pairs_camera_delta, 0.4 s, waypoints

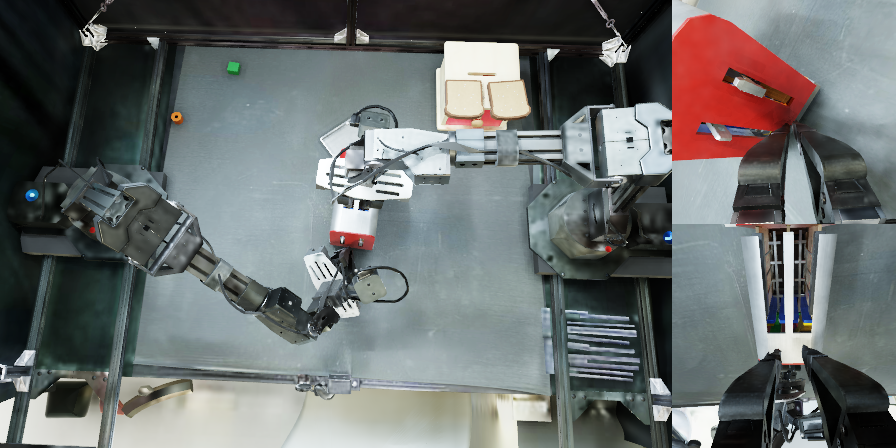R 38 -36 897, -5 26 96, 99 16 1, 17. L 23 56 1019, 37 -56 74, 46 81 37, 0. Camera 1035, -1 -26 -97

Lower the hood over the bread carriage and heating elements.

R: grip=-1 | L: position x=+1 y=-18 z=-2 rotation rx=-0.3 ry=+0.3 rz=-0.7
